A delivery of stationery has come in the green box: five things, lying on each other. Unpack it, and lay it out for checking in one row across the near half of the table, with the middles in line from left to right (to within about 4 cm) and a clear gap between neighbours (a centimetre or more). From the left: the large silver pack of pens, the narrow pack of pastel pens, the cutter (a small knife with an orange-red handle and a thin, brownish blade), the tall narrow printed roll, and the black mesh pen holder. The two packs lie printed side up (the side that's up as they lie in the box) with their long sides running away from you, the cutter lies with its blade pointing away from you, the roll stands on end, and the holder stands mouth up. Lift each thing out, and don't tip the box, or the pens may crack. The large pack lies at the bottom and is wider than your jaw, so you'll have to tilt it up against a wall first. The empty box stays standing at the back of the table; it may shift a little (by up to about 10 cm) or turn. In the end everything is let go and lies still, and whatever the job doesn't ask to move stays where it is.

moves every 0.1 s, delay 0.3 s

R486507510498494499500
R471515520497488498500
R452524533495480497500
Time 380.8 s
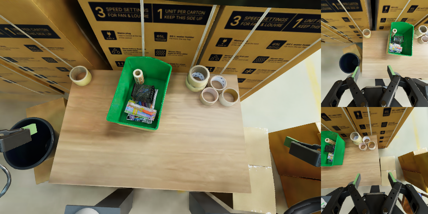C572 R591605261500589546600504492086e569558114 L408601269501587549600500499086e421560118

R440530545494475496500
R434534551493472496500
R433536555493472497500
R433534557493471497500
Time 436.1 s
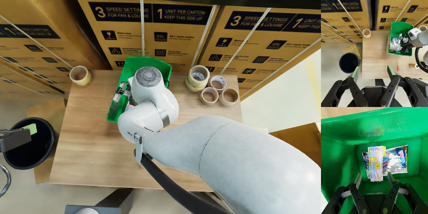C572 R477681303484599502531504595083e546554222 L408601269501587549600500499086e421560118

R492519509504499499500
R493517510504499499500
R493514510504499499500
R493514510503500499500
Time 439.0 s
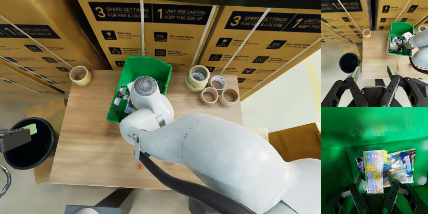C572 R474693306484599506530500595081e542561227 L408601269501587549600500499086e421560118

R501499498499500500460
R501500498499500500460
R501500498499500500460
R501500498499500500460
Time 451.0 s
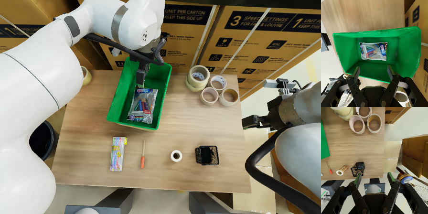C572 R583637275501600500600499496083e585534161 L481654329486596474519528594086e433565244

hold
hold
hold
L500514500
L501529501
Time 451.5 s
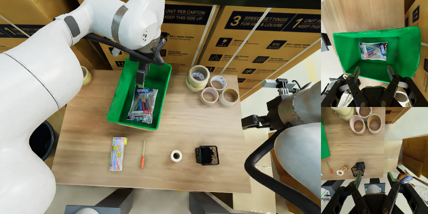C572 R582637275500600500600500496083e585534161 L481654329486596474519528594086e433565244

L501533501
L503543502
L504549504
L505550504
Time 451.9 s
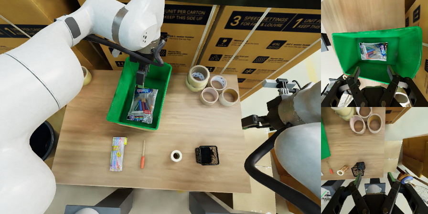C572 R582637275500600500600500496083e584534161 L480657329486596474519528594086e433566244

L506553504
L506554504
L505546504
L505544504
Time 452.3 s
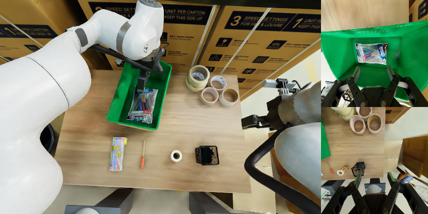C572 R582637275500600500600500496083e584534161 L481668329486595474519529594086e433569246

L504541504
L504537504
L504534504
L504530504
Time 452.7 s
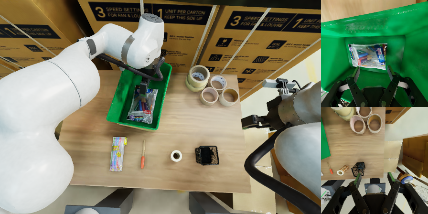C572 R582637275500600500600500496083e584534161 L481681330486595473519529594086e434575249

L504526504
L504522504
L504519504
L504518504
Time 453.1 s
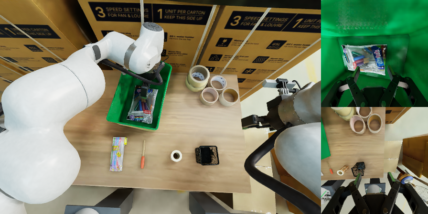C572 R582637275500600500600500496083e584534161 L481689330486595473519529594086e435578251

L504518504
L504518504
L504518504
L504515504
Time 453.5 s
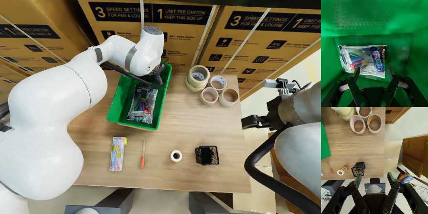C572 R582637275500600500600500496083e584534161 L481692330486595473519529594086e436579252

L504512504
L504510505
L504508505
L504507504
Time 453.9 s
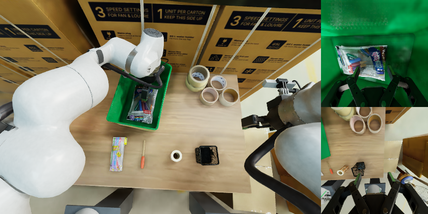C572 R582637275500600500600500496083e584534161 L481694330486595473519529594086e436580252

L503506503
L502503502
hold
hold
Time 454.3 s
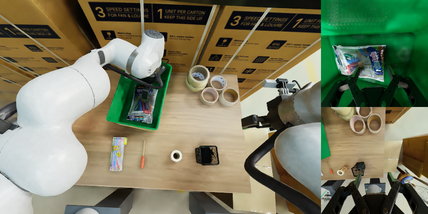C572 R582637275500600500600500496083e584534161 L482696330486596474519528594086e436581253

hold
hold
hold
hold
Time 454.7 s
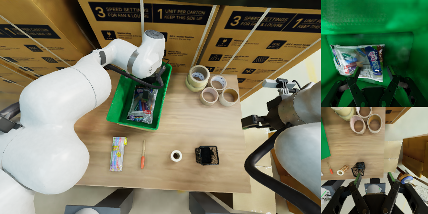C572 R582637275500600500600500496083e584534161 L482697331487596474519528594086e437582253

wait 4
L497500490
L495500482
L493499473
L491499466
L489499461
L487498459
L489498466
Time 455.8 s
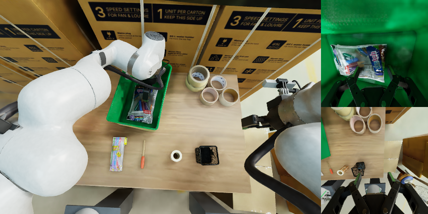C572 R582637275500600500600500496083e584534161 L482697329486596475519527594086e436580252

L491498473
L494491479498499500500
L495484482497499499500
L497474483495499499500
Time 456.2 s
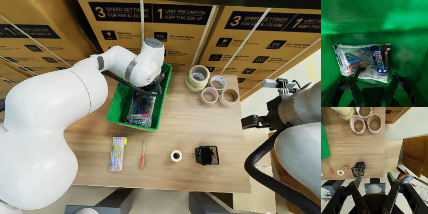C572 R582637275500600500600500496083e584534161 L480697322485596475519527594086e435574249

L497465482494499500500
L496456479492499500500
L496451477491500500500
L496449474489500500500
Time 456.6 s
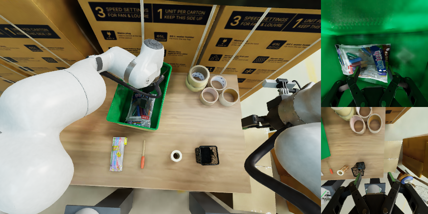C572 R582637275500600500600500496083e584534161 L479695320484595474519529594086e434572248

L495449472489501499500
L495452468489501499500
L494454466489501498500
L494457463490501498500
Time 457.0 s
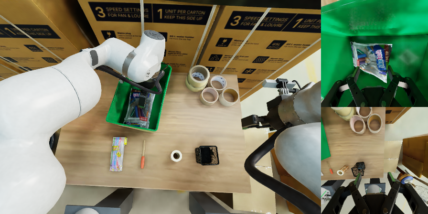C572 R582637275500600500600500496083e584534161 L478681316482593468516535592086e434567244

L492459460490502498500
L492466459491502498500
L492474461492502498500
L492481465492502498500
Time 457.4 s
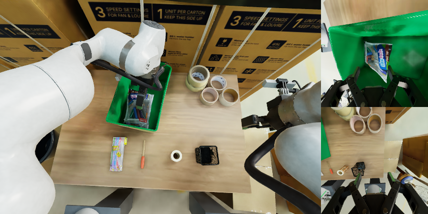C572 R582637275500600500600500496083e584534161 L477671310481590461515541590086e434562241

L493485469493502497500
L494490472493501497500
L494492473494501497500
L495493474494501497500
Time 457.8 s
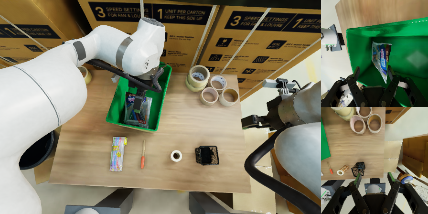C572 R582637275500600500600500496083e584534161 L476665303480588457515546588086e433558237

L495494474494502497500
L495494475494502497500
L496493476494502497500
L497493480495502497500
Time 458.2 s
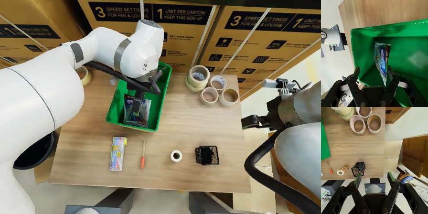C572 R582637275500600500600500496083e584534161 L475664299480587455514548587086e432556236

L498492483496501497500
L499493484496501496500
L499493485496501496500
L499493485496501496500
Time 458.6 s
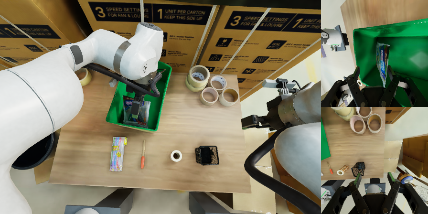C572 R582637275500600499600500496083e584534161 L474664297479586454514549586086e432555235

L498494488497501497500
L499495492
L500497496
hold
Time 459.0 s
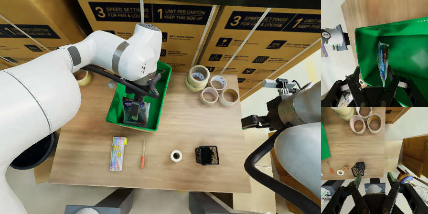C572 R582637275500600499600500496083e584534161 L474663295481585452515551585086e431554234

hold
L501501502
L501501503
L501501503
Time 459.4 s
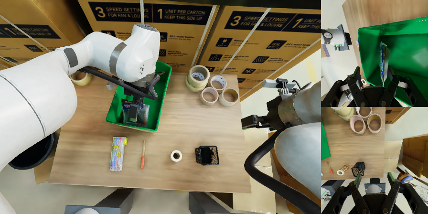C572 R582637275500600499600500496083e584534161 L474662293481585451517552584086e431553233

L501501503
L501501503
L501501503
L501501503
L501501503
L502502507500500500460
L503504511500500500460
L504506514500500500460
L504508515499500501460
L504509516499501501460
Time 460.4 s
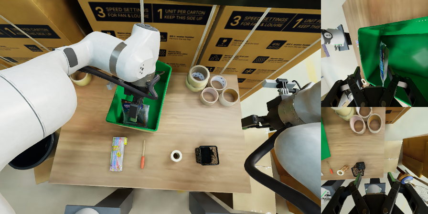C572 R582637275500600499600500496083e584534161 L474662293482586451517551584074e431553233

L503510517499501502460
L503509517499501502460
L502509517499502503465
L501490516499502503474
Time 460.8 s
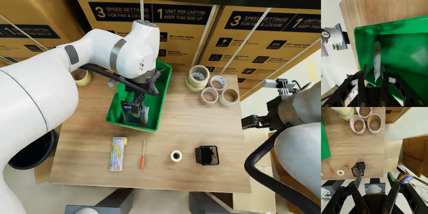C572 R582637275500600499600500496083e584534161 L475663297484586452517551585036e431556235

L501472515500502503483
L500454515500502503486
L500443515501502503487
L500434514501502503487
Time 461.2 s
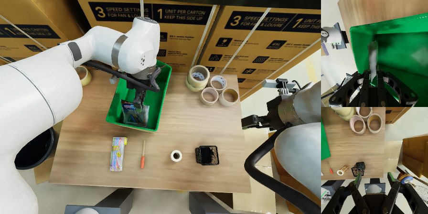C572 R582637275500600500600500496083e584534161 L476662300485586451517552584014e432558238

L501428513500502503490
L502424512
L503424512
L503436511
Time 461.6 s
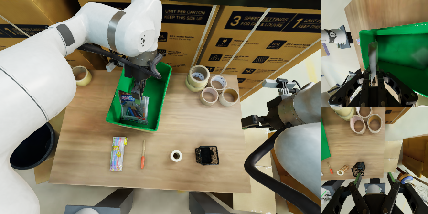C572 R582637275500600500600500496083e584534161 L477644305483586451517551584014e433558237

L503448511
L503472509
L503490508
L502503506
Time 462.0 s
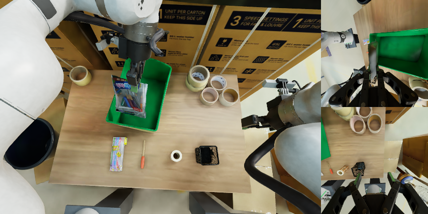C572 R582637275500600500600500496083e584534161 L477624307482586452517551584014e435558237

L501506505
L500505504
L500502503
L500501502
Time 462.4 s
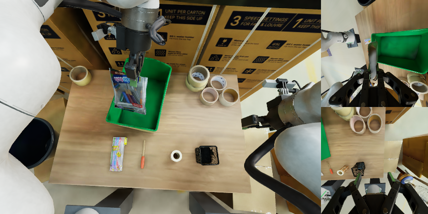C572 R582637275500600500600500496083e584534161 L478618308483586452518551584014e437560238

hold
hold
L498500501
L497500501
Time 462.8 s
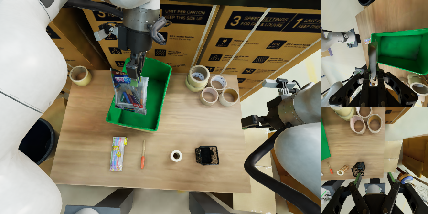C572 R582637275500600500600500496083e584534161 L478619309482585450517552583014e438562239

L497500501
hold
hold
hold
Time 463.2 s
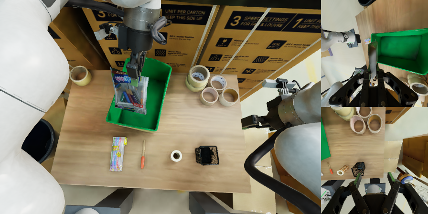C572 R582637275500600500600500496083e584534161 L478619309481585451517552584014e438562240

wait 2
L483504490496499500490
L466508481492497501490
L445513469487496501490
L430514459483494501490
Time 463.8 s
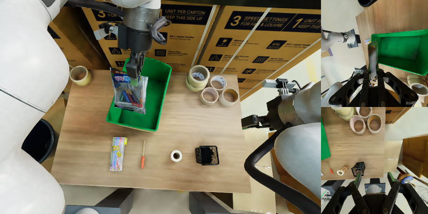C572 R582637275500600500600500496083e584534161 L478619309481585451517552584014e438562240

L425516451482493500490
L424518446481493500490
L428524444482493500490
L433530443483494501490
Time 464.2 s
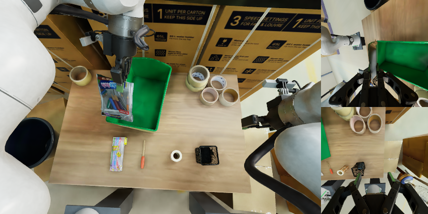C572 R582637275500600500600500496083e584534161 L460624303481576438512564576014e431559238

L439539446484494500490
L443547449486495500490
L448556454489495500490
L450562458491496500490
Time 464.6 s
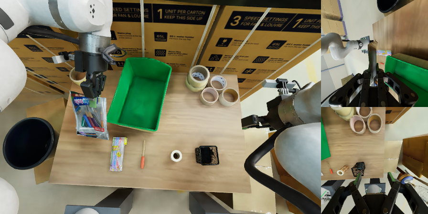C572 R582637275500600500600500496083e584534161 L437632289483562423507578562014e423555236

L452565462492497501490
L454568465492498501490
L463566471493499501490
L471563476494499500490
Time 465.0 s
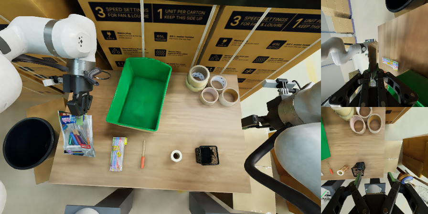C572 R582637275500600500600500496083e584534161 L421649278486552416503585552014e418556237

L483556483497499499490
L490551489
L496539493
L499529495
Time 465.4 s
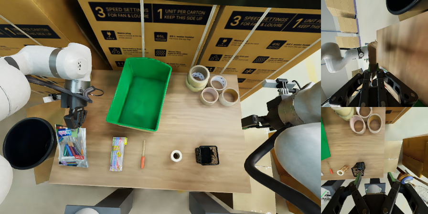C572 R582637275500600500600500496083e584534161 L410668270487545412501589545014e415561241

L501518496
L501510497
L501505498
L501504498
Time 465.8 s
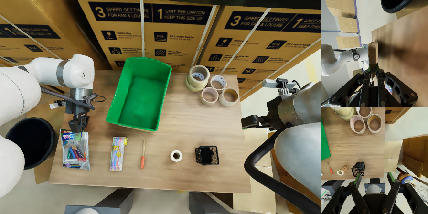C572 R582637275500600500600500496083e584534161 L409677269487544411502590544014e414565245

L501504498
L501503498
L501503498
L501502498
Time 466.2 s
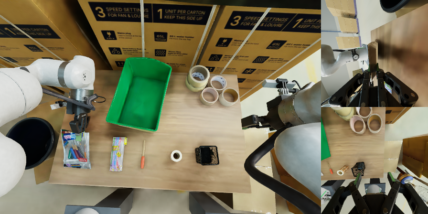C572 R582637275500600500600500496083e584534161 L409679269487544411502590544014e414566245

L501501498
L501501498
hold
hold
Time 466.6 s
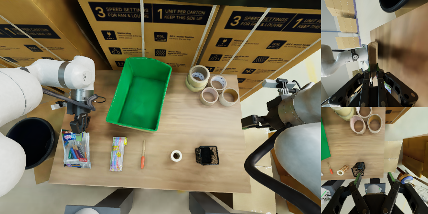C572 R582637275500600500600500496083e584534161 L409679269487545411502589545014e414566245

hold
hold
hold
hold
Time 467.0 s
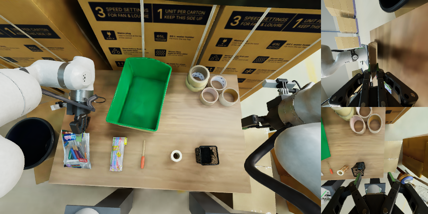C572 R582637275500600500600500496083e584534161 L409679269487546412502589546014e414565245

hold
L501500500499499500540
L501500500499499500540
L501500500499499500540
L501498500498500501540
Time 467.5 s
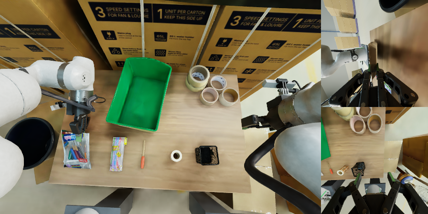C572 R582637275500600500600500496083e584534161 L409679269487546412502589546014e414565244

L501498500498500501534
L501498500498500501525
L501498500498500501516
L501498500498500501507
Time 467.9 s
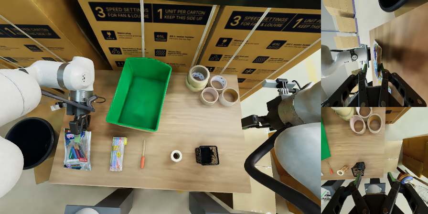C572 R582637275500600500600500496083e584534161 L409680269488546412502589546051e414565244

L501498500
L501498501
L501499502
L501499502
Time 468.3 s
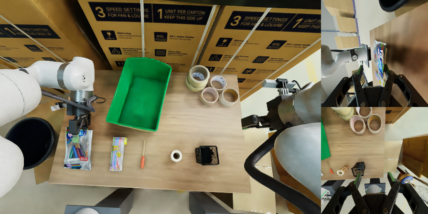C572 R582637275500600500600500496083e584534161 L409680268488545412502589545067e414565245

L501500502
hold
hold
L499503498506500500500
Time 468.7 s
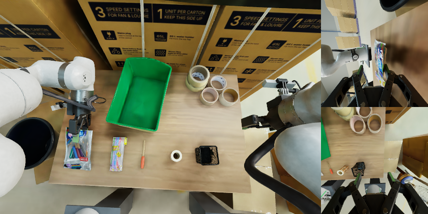C572 R582637275500600500600500496083e584534161 L410679268488544411502590544067e414565245

L498506495512500499500
L498516497515500499500
L498521497516500498500
L498522497515500498500
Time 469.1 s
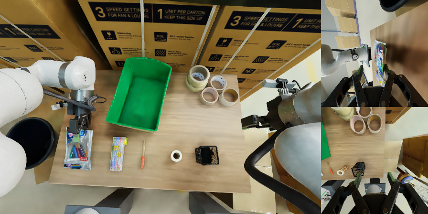C572 R582637275500600500600500496083e584534161 L410680269487546412502589546067e414565245

L499521497514500498500
L499514504514500499500
L500506511514500499500
L500499517514500499500
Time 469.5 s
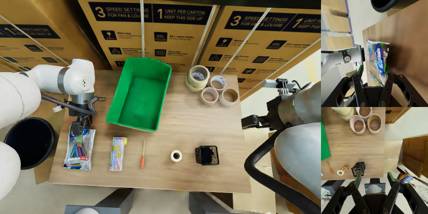C572 R582637275500600500600500496083e584534161 L410687271488556418502583556067e414563243

L500495521515500498500
L500484519513500499500
L501474517511500499500
L501456514508500499500
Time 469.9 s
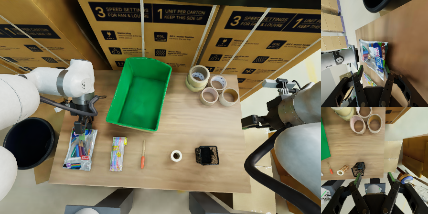C572 R582637275500600500600500496083e584534161 L410690276488566426502575566067e414561241

L502441513506500499500
L502431511504501499500
L502426510503501499500
L503436508502502498500
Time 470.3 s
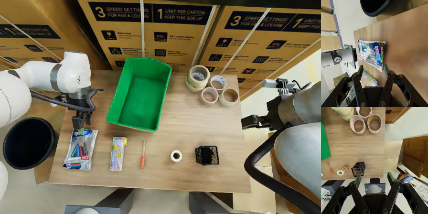C572 R582637275500600500600500496083e584534161 L410681282488571430501570571067e415556237

L502447506501502497500
L501468502501503497500
L500485500500503497500
L499495498500503497500
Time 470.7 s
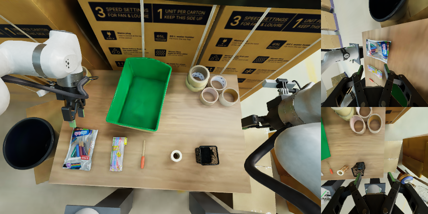C572 R582637275500600500600500496083e584534161 L411661286488572432500569573067e416551231

L499499497500503497500
L499499497500502497500
L499499497500502498500
L499499497
